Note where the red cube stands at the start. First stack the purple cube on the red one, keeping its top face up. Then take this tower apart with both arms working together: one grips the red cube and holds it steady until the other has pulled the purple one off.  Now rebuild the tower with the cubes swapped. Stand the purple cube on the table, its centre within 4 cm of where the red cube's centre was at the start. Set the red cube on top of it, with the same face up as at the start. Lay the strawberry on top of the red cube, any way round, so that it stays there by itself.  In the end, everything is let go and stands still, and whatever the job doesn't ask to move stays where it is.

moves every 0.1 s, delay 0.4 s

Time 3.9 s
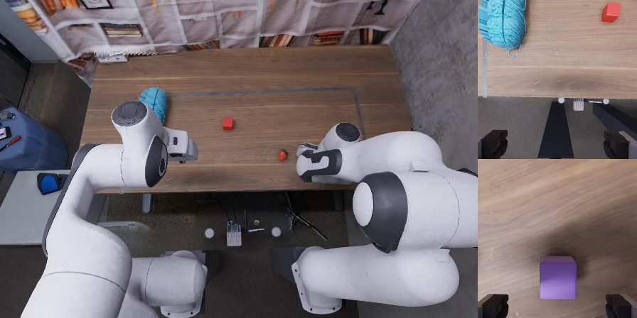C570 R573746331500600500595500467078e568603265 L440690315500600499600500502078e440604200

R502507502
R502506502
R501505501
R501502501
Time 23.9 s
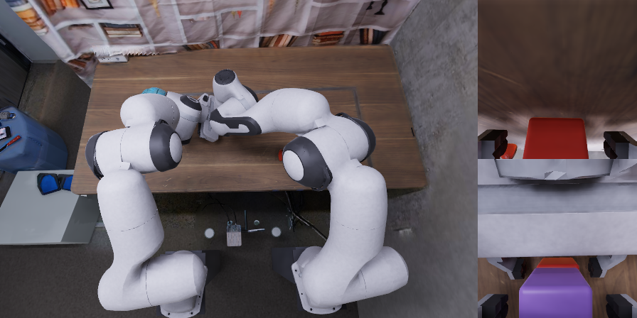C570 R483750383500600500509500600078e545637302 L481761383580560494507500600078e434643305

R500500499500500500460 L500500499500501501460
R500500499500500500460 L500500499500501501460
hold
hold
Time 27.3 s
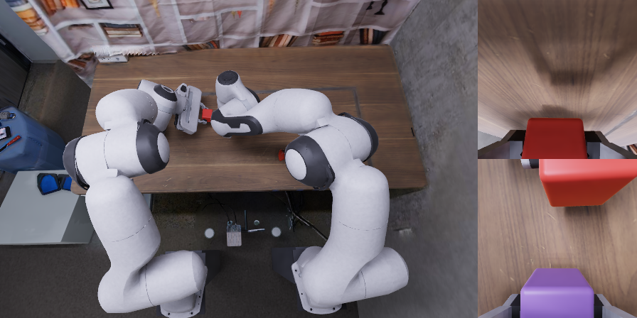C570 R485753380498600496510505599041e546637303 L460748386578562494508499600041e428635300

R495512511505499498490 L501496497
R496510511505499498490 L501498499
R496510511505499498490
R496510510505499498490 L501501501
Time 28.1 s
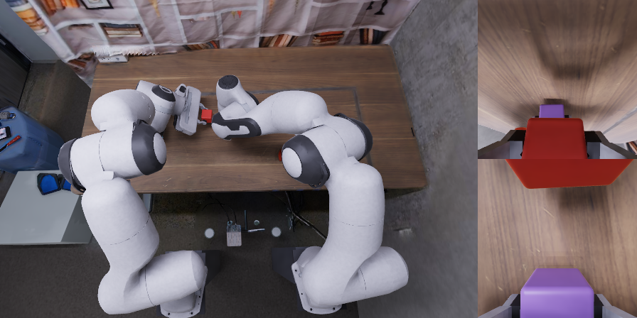C570 R484758381498600496509504599041e545641305 L460746384579561494508500600041e427633299

L500502502
L500502502
R502499499 L500502502
R501499499 L500502502
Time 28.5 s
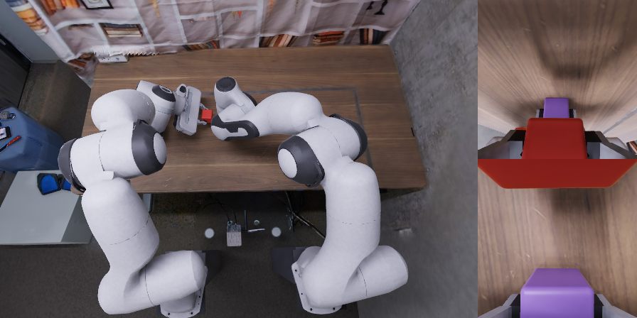C570 R483760383500600499508501600041e543643305 L461746384579561494508500600041e427633299

L500502502
L500502502
L500502501
L500502501
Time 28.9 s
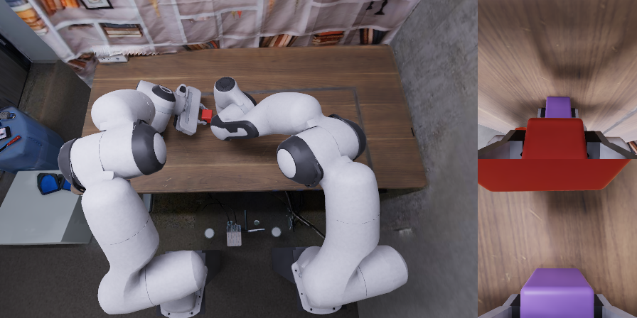C570 R483760383500600500509500600041e543643305 L460746384579561494508500600041e427633299

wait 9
R501499499500500500538
R501499499500500500538
R501499499500500500536
R501499499500500500515
hold
hold
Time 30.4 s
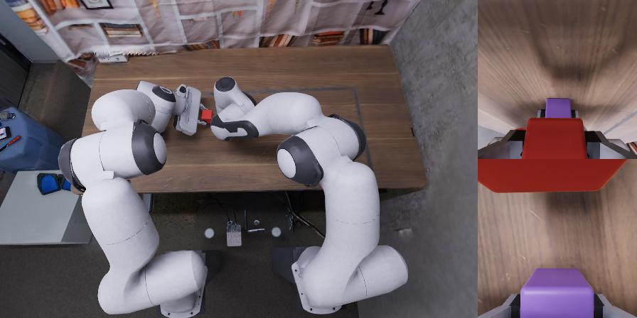C570 R483760383500600500509500600052e543643305 L460746384579561494507500600041e427634299

hold
R501487499
R501475499
R506454498500496500500
R512438496500493500500
R530432492500482500500 L504499500
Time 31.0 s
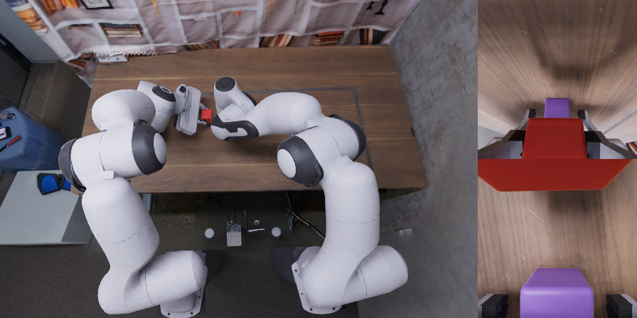C570 R483760383500600500509500600079e543643305 L460746384579561494507500600041e427634299

R545433488499473500500 L507499500
R558451476499466501500 L513499499
R564469465498463501500 L518499499
R565489451498462501500 L522499499
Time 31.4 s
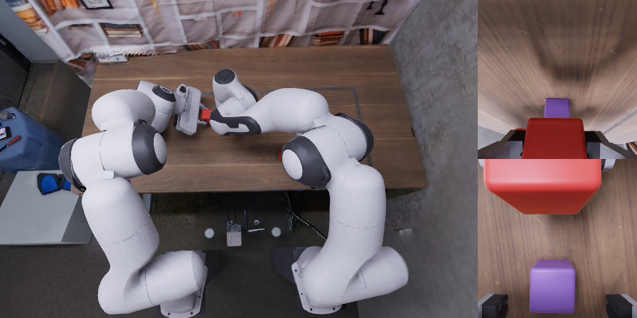C570 R484748384500600500506500600079e546637302 L460746384579561494507500600041e427634299

R563501443499462502500 L524499499499499499490
R560507439500462503500 L525499498
R559507439500463503500 L525499498
R559506440500463502500 L525499498500497498490
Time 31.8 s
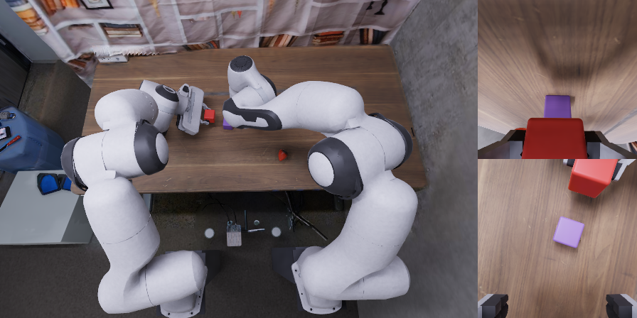C570 R501733381502600500473500596079e557623294 L464746384579561493509500600041e429634299

R559505443501464502500 L525499498500497498490
R554512449501467503500 L524499497500496498490
R548518454502471503500 L522499497499496499490
R533525467502479503500 L518500496499496499490
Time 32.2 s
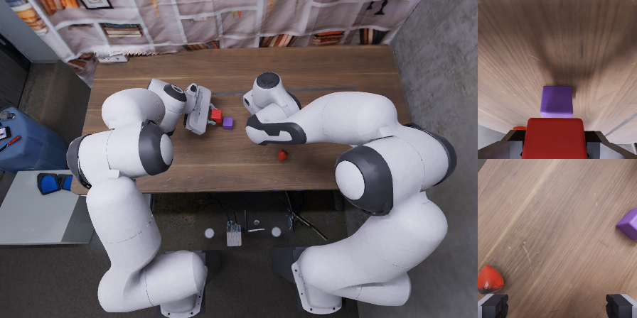C570 R522736363502600498434503575079e566613283 L472746384579561491511500599041e431634300

R520529478502485502500 L514500496499497499490
R509526491502491502500 L509501496499497499490
R502523499502495502500 L506501496499496499490
R498517505501497503500 L503501497500496498490
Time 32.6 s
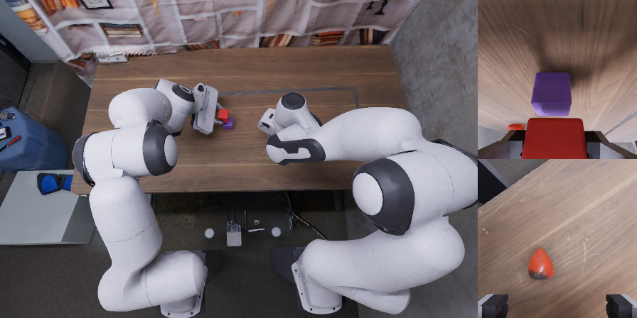C570 R537741350501600498415502553079e570608276 L478746384579561492511500599041e433634300

R495513507501498503500 L502500497500496498490
R495509508501499503500 L502500497500497499490
R495507509502499503500 L502499497500497499490
R496507509502500503500 L502499497500497499490
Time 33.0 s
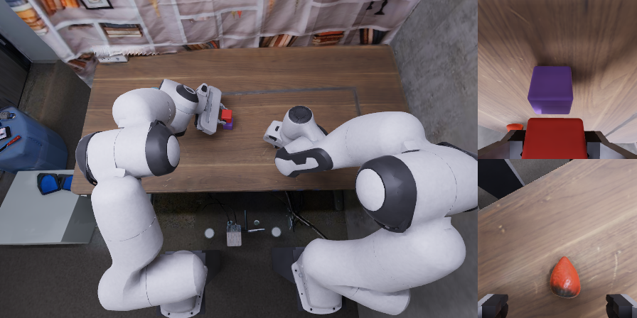C570 R542747344502600498411503545079e572609276 L481747384579561491511500599041e435635301

R496507509 L501499496
R497507507 L500499495
R497505506 L499498496
R498503505 L499496497
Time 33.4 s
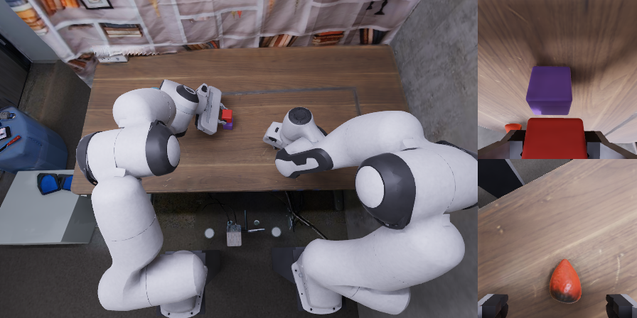C570 R542748344502600499410502544079e572609277 L481747384579561492509500600041e435635301

R499501504 L499495498
L499495499
L499495499
R501498499 L499497499
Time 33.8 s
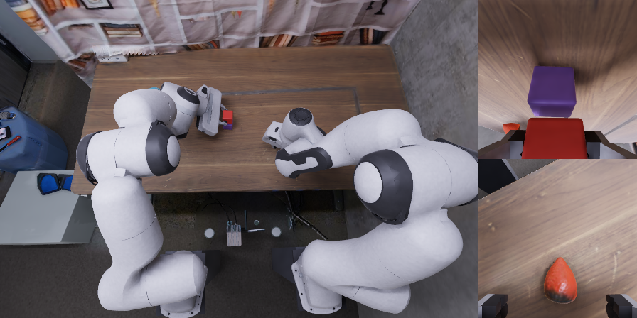C570 R541749345500600500410500545079e572611279 L482748384580560493508501600041e435635301

R501499498 L499498499
R501499498
R501499498
R501499498
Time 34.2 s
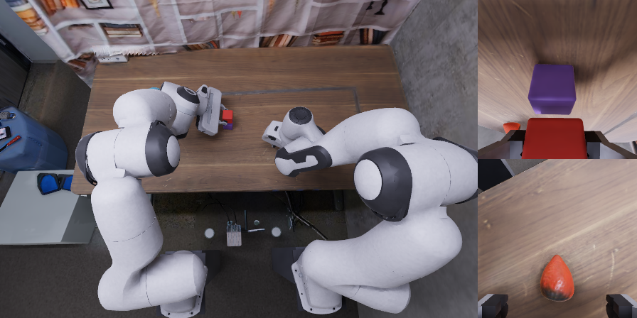C570 R541750346499600500411499545079e573611280 L482747383580560494508500600041e435634300

R501499498
R501499498
R501499498
R501499498
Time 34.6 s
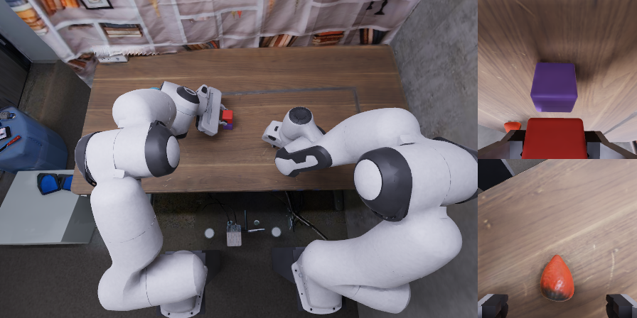C570 R541750346499600500410499544079e573611280 L482746383580560494508500600041e435634300

R501499498
R501499498
R501498499
R501498499
R501498499
R501498499 L500504500
R501498499 L500507500500502499490
R501498500 L500507500
R501498500 L501510500
R501498500 L501512500499503499490
L501512500
L501510501
L500508502
L500507503
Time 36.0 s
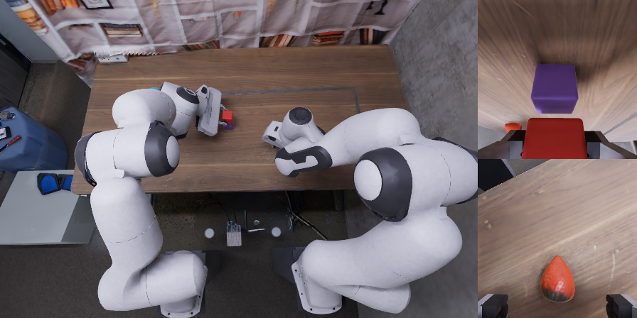C570 R541750346499600500410500544079e573611280 L482747383580560494509499600041e435634300

L500506504
L500506504
L499505505
L499504504
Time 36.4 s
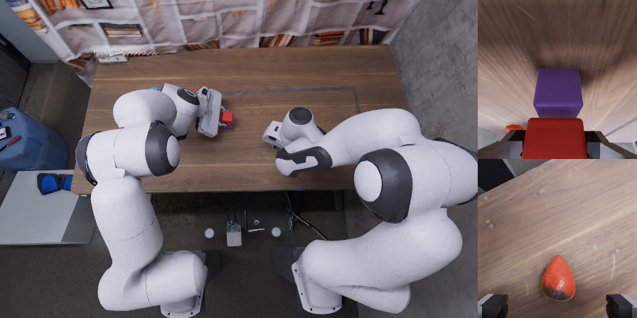C570 R541749346500600500410500544079e572611280 L482748382580560493509500600041e435635301

L499503502
hold
hold
L499502499
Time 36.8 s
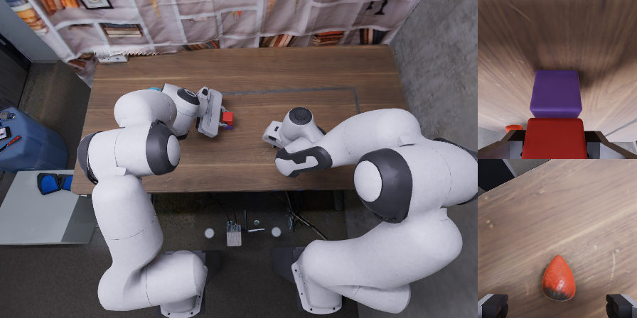C570 R541749346500600500410500544079e572611280 L482750383580559492510500600041e434636301

L499503499
L499505498
L499507497
L499510495
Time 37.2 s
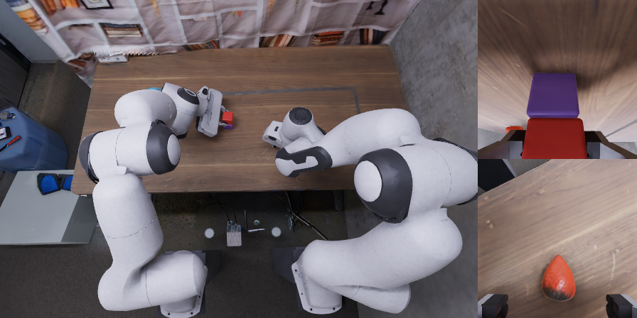C570 R541749346500600500410500544079e572611280 L482750383580559491511500599041e434637302

L498512494
L498514494
L498517494
L498520494
L498523494
L498524494
L498527494
L498530494
L500500500500500500490
hold
hold
hold
L500500500500500500538
L500500500500500500538
L500501500500500500536
L500500500500500500515
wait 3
